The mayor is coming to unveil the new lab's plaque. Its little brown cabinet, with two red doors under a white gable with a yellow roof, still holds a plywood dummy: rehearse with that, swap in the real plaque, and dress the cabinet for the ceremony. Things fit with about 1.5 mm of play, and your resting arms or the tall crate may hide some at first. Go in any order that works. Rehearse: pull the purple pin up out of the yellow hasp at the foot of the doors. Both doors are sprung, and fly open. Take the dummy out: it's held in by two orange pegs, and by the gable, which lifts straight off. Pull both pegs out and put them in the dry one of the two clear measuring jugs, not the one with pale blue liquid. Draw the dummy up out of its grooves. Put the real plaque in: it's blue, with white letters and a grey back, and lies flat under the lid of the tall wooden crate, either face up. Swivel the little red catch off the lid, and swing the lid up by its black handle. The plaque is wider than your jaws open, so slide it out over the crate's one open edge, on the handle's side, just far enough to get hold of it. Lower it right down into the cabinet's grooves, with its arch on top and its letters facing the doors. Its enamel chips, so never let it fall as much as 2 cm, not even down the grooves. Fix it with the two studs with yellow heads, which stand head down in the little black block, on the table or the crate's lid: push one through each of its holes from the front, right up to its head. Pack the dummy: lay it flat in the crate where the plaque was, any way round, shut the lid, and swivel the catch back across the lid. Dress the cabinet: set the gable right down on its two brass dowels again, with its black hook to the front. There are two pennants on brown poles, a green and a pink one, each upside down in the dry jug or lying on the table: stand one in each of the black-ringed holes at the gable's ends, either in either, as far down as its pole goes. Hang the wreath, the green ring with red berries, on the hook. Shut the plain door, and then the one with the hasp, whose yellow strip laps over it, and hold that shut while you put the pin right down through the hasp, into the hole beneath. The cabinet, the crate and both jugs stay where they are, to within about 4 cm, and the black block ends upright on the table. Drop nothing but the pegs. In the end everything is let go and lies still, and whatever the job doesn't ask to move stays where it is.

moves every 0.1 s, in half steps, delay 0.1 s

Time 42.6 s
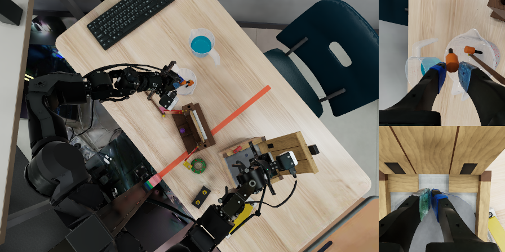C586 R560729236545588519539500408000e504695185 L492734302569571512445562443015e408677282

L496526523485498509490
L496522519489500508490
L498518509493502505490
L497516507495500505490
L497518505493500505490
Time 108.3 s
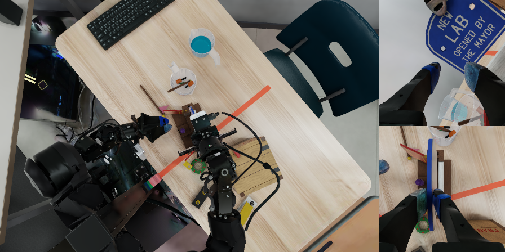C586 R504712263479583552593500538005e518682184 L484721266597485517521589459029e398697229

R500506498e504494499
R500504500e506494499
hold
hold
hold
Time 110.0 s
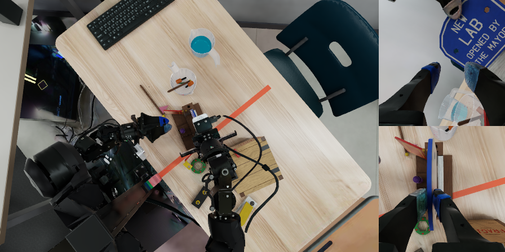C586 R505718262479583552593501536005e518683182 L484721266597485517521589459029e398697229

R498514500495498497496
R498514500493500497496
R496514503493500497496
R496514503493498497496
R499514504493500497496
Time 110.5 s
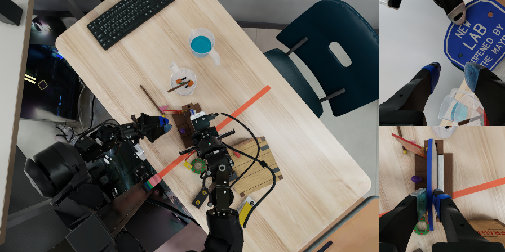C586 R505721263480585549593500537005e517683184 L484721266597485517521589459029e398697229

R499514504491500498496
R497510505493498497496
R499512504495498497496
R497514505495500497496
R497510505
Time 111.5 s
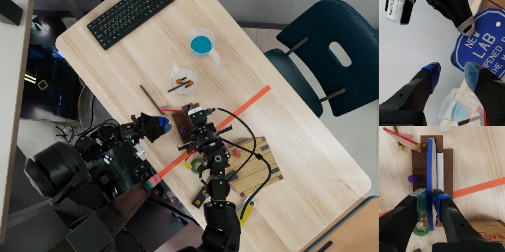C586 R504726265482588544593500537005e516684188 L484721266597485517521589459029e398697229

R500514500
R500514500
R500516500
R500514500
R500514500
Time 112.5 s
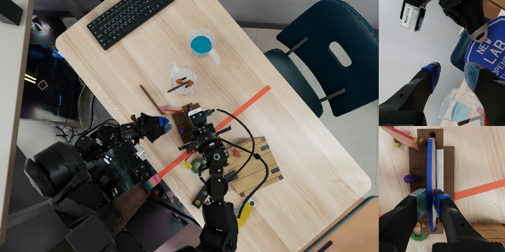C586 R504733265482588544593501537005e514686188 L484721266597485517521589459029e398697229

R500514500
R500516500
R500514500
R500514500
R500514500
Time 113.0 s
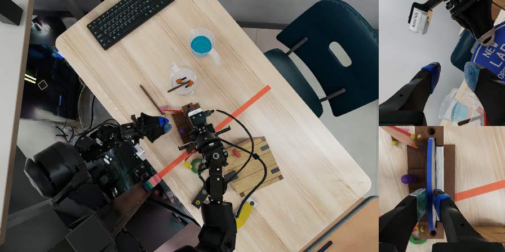C586 R504736265482588544593501537005e513686188 L484721266597485517521589459029e398697229

R500514500
R500514500
R500516500
R500514500
R500510500
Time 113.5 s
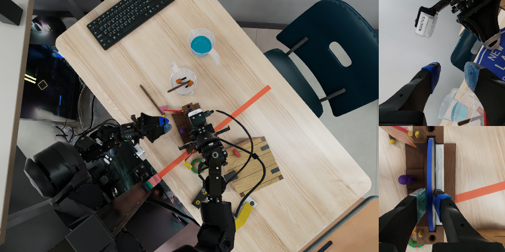C586 R504738265482588545593501537005e513687188 L484721266597485517521589459029e398697229

R500500500
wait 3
R500502500500500500522
R500500500500500500522
R500502500500500500515
R498500500
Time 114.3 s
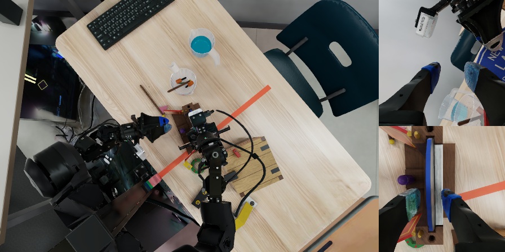C586 R505739265482588545593500537025e513687188 L484721266597485517521589459029e398697229

hold
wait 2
R502478491
R507454482
R515450471506506499500
R520454466510512498500
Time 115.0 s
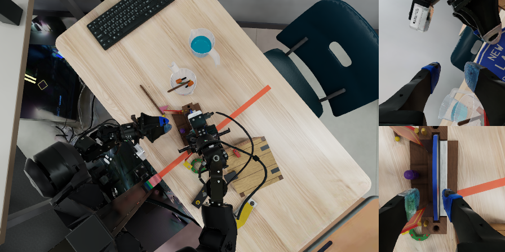C586 R505734262482588544593501537026e514687184 L484721266597485517521589459029e398697229

R514482446512522500500
R510500439516530499500
R504514430516530499500
R499512433518528498500
R497508456510518500500
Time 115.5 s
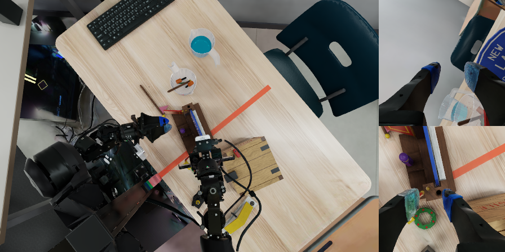C586 R508732248495581558599497514026e513686165 L484721266597485517521589459029e398697229

R495512456510518500500
R498514451518524496500
R495522446506518501500
R497520452508520500500
R502522449516526497500e463488448
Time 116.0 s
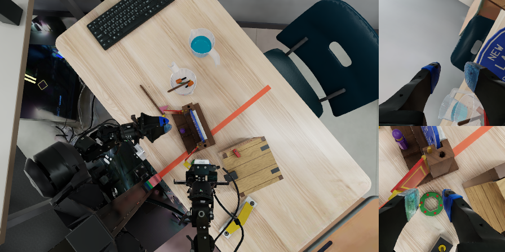C586 R507737236507575566600496495026e507684149 L484721266597485517521589459029e398697229

R498528451508518498500e470492461
R503526455510520498500
R512528449515528495500
R502532451504520499500
R503530453506518499500
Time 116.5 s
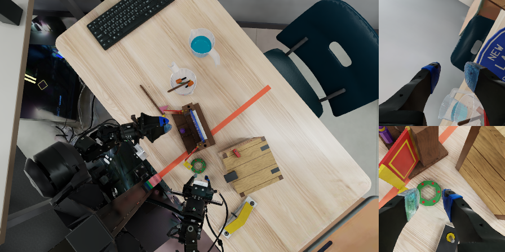C586 R506745222522568570596497473026e498682140 L484721266597485517521589459029e398697229

R508528447513526495500
R501536445504522499500
R497530456506518499500
R500524459509520496500
R495530452504518499500
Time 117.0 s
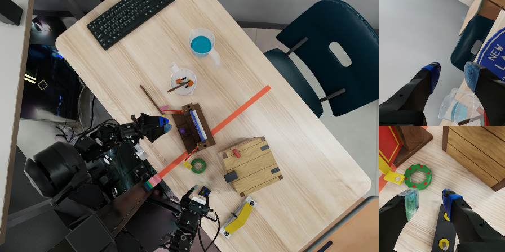C586 R507751212537559572589498455026e492682136 L484721266597485517521589459029e398697229

R499522464506514499500
R500516471506512499500
R497514476502510500500
R498512482502506500500
R501508485504506499500
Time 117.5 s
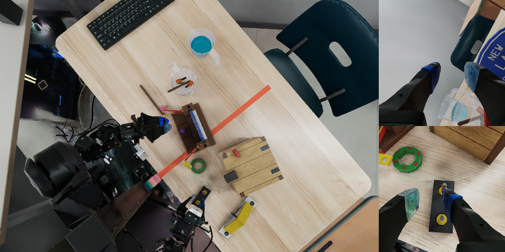C586 R506754205544556570585499447026e487683135 L484721266597485517521589459029e398697229

R501508485502506500500e481502498
R497508486502506500500
R499508486
R500506488502504500500
R503502495
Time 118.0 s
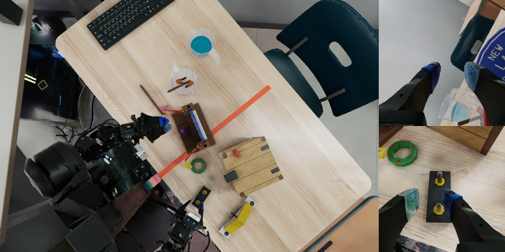C586 R505756202547555569583500444026e484683135 L484721266597485517521589459029e398697229

hold
hold
hold
R519510513 L476492494503508495500
R536520526 L455482487506514491500
R539520531 L440474487511520492500
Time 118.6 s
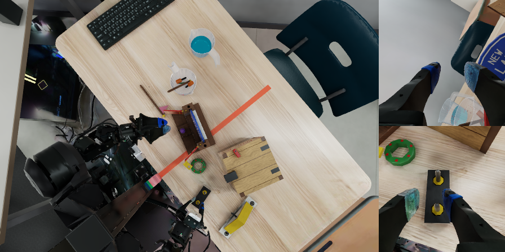C586 R508759204547555569582501443026e484685136 L480718264597480511523588459029e397696230

R528522527 L438466486510524490500
R516516517 L458474494509516492500
R507506507498500500474 L469470488508516490500e488490502
R500502502498500500474 L466454480509522484500e487490505
R500500502500500500488 L468462484509518486500
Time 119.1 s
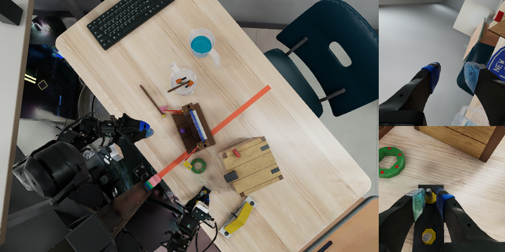C586 R512762207548555568582500442009e485689140 L469711260595471493524589462029e391692233

R500500502500498500495 L474476483508516490500
R500500502500498500495 L486488491503508495500
R500500502500500500495 L496498499
R500482502
R498464500
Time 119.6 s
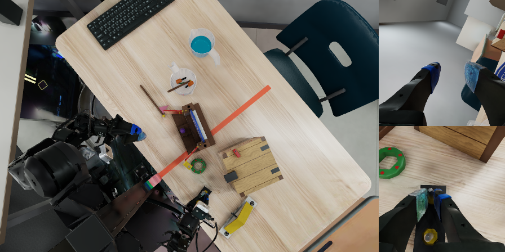C586 R512761207548555568582500442006e485688140 L465707257593466484526589462029e389691234

R495446507502498502495
R492440512501498506495
R480446533501496514495
R467458547503494524495
R469466549505496524495
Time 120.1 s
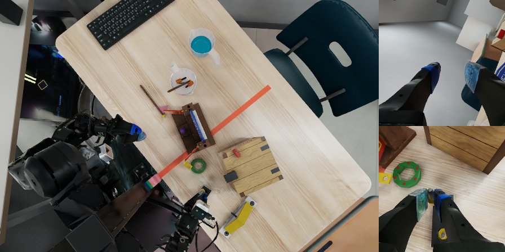C586 R509750211542559569583507444006e489683135 L465707257593466484526589462029e389691234

R472460546504494522495
R466454545503494526495
R471456540504494522495e498502500
R473452536508494521495e496502499 Le496496509
R471446536509496525495 Le494496509
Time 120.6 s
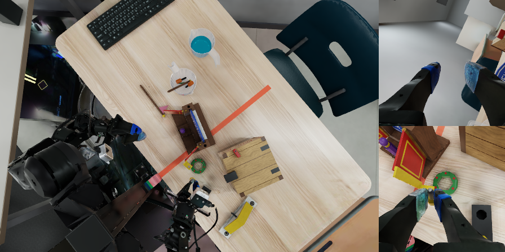C586 R501740222525565572581526448006e491683136 L465706258593466484527589462029e389691234

R472452534509494523495 L501502496
R476452535508494521495
R471450538507492525495
R476456533508494519495
R477458539510496520495
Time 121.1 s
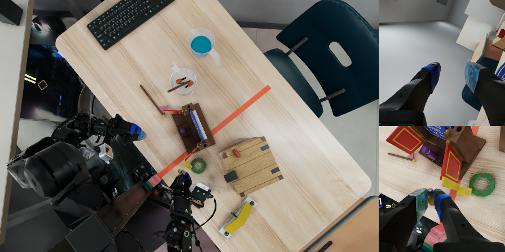C586 R492729230506564576576546455006e492684138 L465706258593466484526589462029e389690235

R466460545508494529495
R481466536508496519495
R483468536508496521495
R476466544508494529495
R480458551511494533495
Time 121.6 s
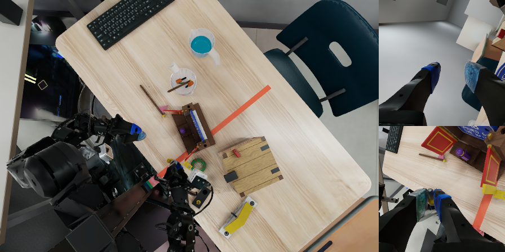C586 R485720240488559580565565462006e492690144 L465706258593466484526589462029e388690235

R485460548509494533495e482540551
R489460547509494533495e474540554
R492460544509496533495
R499476527504498520495
R500482520503498516495
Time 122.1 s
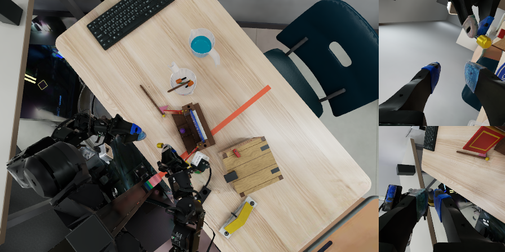C586 R480710251467546582546584471006e489698156 L465706258593466484526589462029e388690235

R498480521504498518495e471522536
R500478522505498515495e461524540
R499484516503500516495
R500494510502500510495
R502492510502500508495
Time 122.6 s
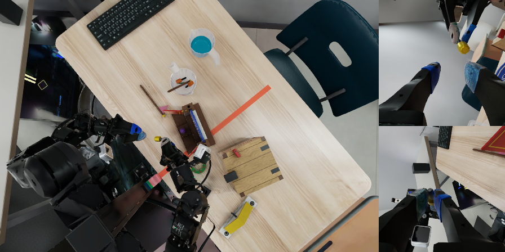C586 R479706256460539583535590474006e484702164 L465706258593466484526589462029e388690235

R502490510502500508495e473510528
R502488510502500508495e463512532
R498490511502500512495
R500492510502500510495
R501498504
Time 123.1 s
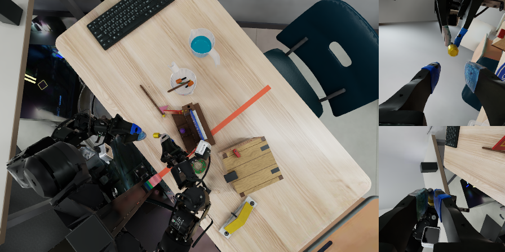C586 R478703258456535583528593476007e480704169 L465706258593466484526589462029e388690235

R502498502e491502508
Re491502508
hold
hold
hold
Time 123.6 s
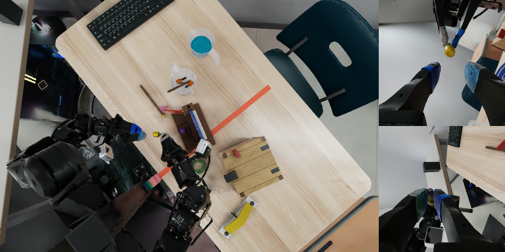C586 R479702259455534583527593476007e479704170 L465706258593466484526589462029e388690235

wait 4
L514494499
L526490497
L529488494500502500500
L522490498
L518490496
L516492497
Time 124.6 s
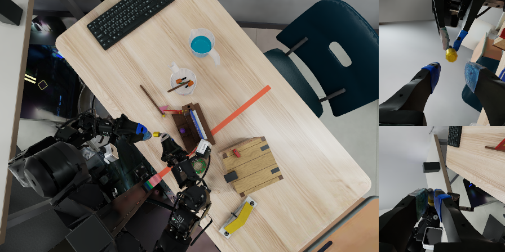C586 R479702259455534583526593476007e479704170 L470705258593467484525589463029e389691235

L518492496
L518492496
L515492495
L513492495
L509494496500502500471
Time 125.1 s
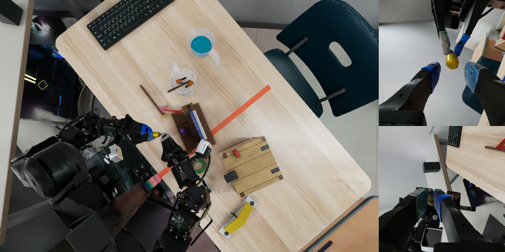C586 R479703259455534583526593476007e479704170 L473704257593467484525589463029e390692235

L506496499500502500471
L502498500502500500485
L502498500502500498486
L502498500500500500486
hold
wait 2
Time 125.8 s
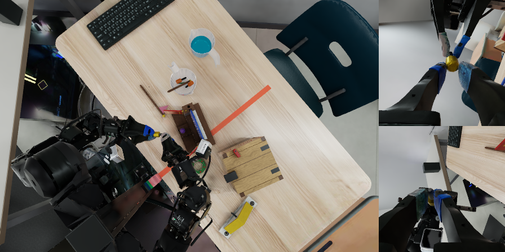C586 R479702259456534583526593476007e479704170 L474704257593467484525589463015e390692235

hold
hold
R500500500500500500521
R500500500500500500521
R500500500500500500514
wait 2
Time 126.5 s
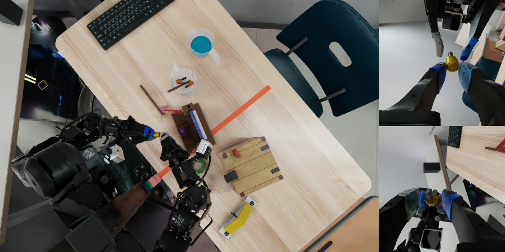C586 R479702259456534583526593476026e479704170 L474703257593467484525589463015e390692235

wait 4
R512492477
R524482456
R531500443501502485500
R527524442501502475500e474490452
R515522460501500484500e470496473
